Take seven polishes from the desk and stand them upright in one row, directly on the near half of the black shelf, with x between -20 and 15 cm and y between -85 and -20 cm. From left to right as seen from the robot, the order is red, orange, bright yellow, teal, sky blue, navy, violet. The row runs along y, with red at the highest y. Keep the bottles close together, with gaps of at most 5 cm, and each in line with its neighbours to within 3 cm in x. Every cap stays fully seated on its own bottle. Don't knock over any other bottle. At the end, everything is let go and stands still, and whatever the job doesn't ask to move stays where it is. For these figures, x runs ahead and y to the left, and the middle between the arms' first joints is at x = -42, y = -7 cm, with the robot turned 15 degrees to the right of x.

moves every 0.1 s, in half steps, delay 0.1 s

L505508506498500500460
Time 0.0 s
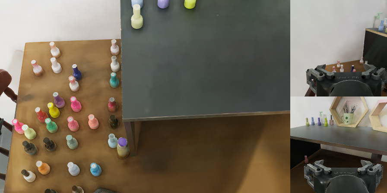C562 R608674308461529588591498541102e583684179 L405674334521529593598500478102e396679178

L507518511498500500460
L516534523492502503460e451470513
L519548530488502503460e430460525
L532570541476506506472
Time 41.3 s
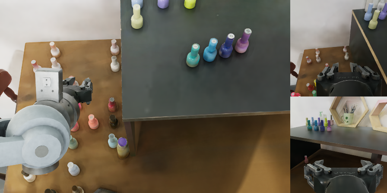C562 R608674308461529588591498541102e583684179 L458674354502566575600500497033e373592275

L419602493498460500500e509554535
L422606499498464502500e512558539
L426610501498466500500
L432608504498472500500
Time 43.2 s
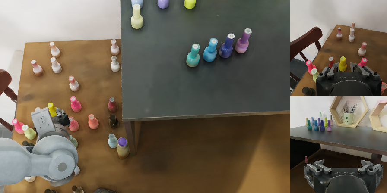C562 R608674308461529588591498541102e583684179 L428724358473567569593500536033e377619287

L476540542e498540498
L479532536e495538494
L486522523
L490514517
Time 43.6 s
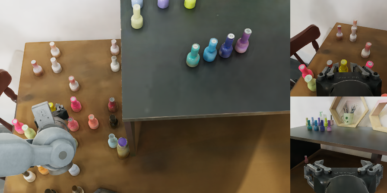C562 R608674308461529588591498541102e583684179 L424732365473567569593500537033e377624287

L499506508500498500468
L498504502498498500468
L502500500500500500478
L500500500500500500485
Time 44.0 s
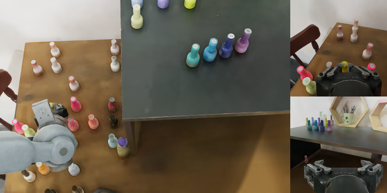C562 R608674308461529588591498541102e583684179 L424733367472567569593500537016e378625288

L500500498500500500485
L500500498500500500485
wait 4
L500488500
L500474500
L506450501
L512432501
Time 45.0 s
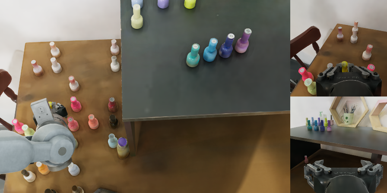C562 R608674308461529588591498541102e583684179 L423730367472567569593501537016e377623287

L530406503500506498490e478474476
L540392500500512498490e473472468
L554382501502520498490
L564382498502526498490
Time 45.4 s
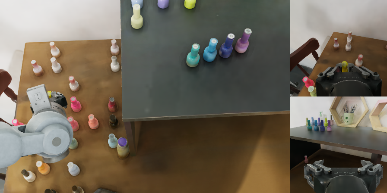C562 R608674308461529588591498541102e583684179 L429711367476567570595501532016e372617282

L570382497502532498490
L574384497502536500490
L578386497502538500490e479484466
L582386496502540498490e481492470
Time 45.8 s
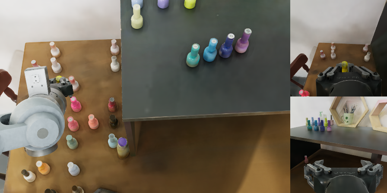C562 R608674308461529588591498541102e583684179 L443688366493567574600501509016e369609276

L584390496502540498490
L584390498502542498490
L588394500502542500490
L585396502502540500490
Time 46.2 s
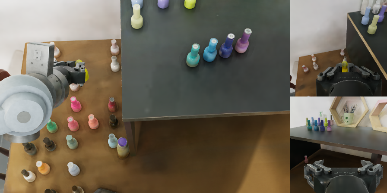C562 R608674308461529588591498541102e583684179 L461668364516568572598500478016e367605272

L597404501502540498490e518476520
L599410503502538498490e527474530
L611430502502536500490
L617440503502534500490
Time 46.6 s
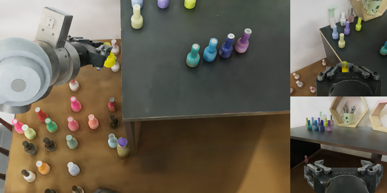C562 R608674308461529588591498541102e583684179 L481650363536567564587500451016e372599276

L623468501500530500490
L623486505500524498490
L611518502500518500490e571470552
L591534502500512500490e566470542
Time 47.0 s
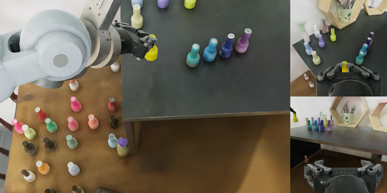C562 R608674308461529588591498541102e583684179 L507645362549567556575500434016e384594288

L558542503
L541542504
L520540502
L510532501e516484504
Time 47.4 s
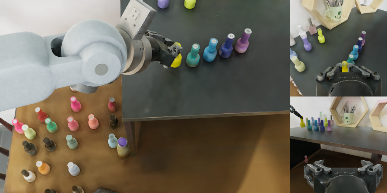C562 R608674308461529588591498541102e583684179 L519653362551567554572500431016e393591294

L502520502e512474497
L502510500
L502504498
hold
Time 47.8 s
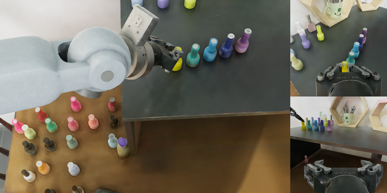C562 R608674308461529588591498541102e583684179 L519657363551567554573500431016e395589294

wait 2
L502502498500500500518
L500502498500500500518
L500500500500500500515
Le507474493
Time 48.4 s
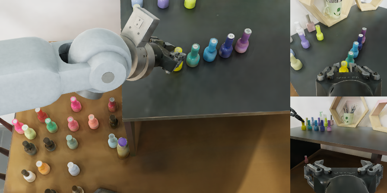C562 R608674308461529588591498541102e583684179 L519657363551567554572500431030e395589294

L491492495e501466484
L483484490
L464482477
L447480469
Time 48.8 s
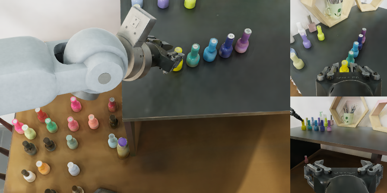C562 R608674308461529588591498541102e583684179 L517655361551567554573501431032e393586291

L418492461502502496500
L402504457505504493500
L381528457505506493500e386552396
L379536457507508493500e390570380
